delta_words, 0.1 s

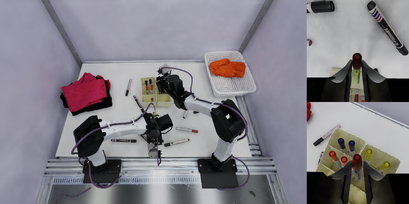R 17 794 599, -50 29 81, 84 -3 53, 19. L -5 891 328, 11 99 7, -99 11 -9, 16. Camera 970, -1 86 51, 100 2 0

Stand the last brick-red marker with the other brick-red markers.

R down 18 away 1 tipaway 0 open 15 L left 7 up 58 away 7 tipnear 8 ccw 19 tipright 17 close 16
